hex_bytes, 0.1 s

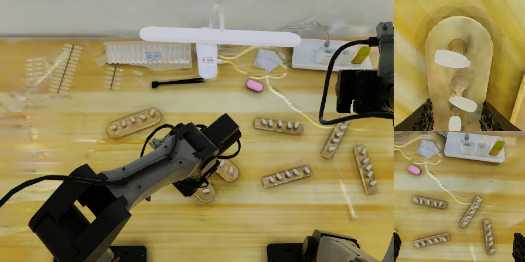R 289 659 281, -1 89 46, 100 0 2, 94. L -10 938 179, -2 100 -3, 70 4 71, 39. Camera 967, 0 96 30, 100 0 0

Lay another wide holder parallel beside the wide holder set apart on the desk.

800800800800800800000800800800800800800B25
